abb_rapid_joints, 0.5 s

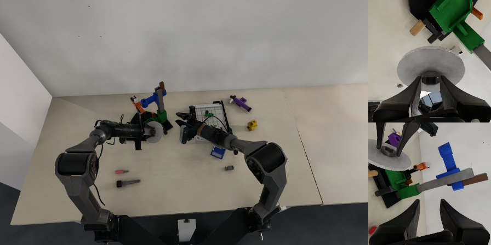R joints 29 104 -52 -29 -35 -45, 409 -5 163, 67 68 -29, 49 -12 86, 30. L joints -5 105 -59 -69 47 -30, 377 126 105, 28 -70 -66, 90 -4 43, 28. Camera -130 5 992, 53 -3 -85, -6 -100 0
T_ROB_R: MoveAbsJ [29.0,103.8,-52.2,-28.5,-34.9,-45.4], vmax, fine, tool0;
T_ROB_R: g_MoveTo 29.7;
T_ROB_L: MoveAbsJ [-5.4,105.0,-58.6,-69.0,47.5,-29.9], vmax, fine, tool0;
T_ROB_L: g_MoveTo 27.6;

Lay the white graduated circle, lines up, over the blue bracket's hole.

T_ROB_R: MoveAbsJ [30.4,107.0,-48.0,-38.0,-41.7,-59.0], vmax, fine, tool0;
T_ROB_R: g_MoveTo 29.9;
T_ROB_L: MoveAbsJ [-5.4,104.7,-58.9,-69.4,47.7,-29.7], vmax, fine, tool0;
T_ROB_L: g_MoveTo 0.0;
